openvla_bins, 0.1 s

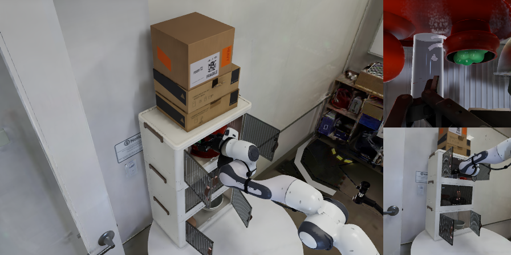R 56 61 1535, -61 -16 78, -76 42 -50, 87. Camera 1664, 0 -77 -64

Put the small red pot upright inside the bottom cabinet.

130 129 127 126 129 127 248
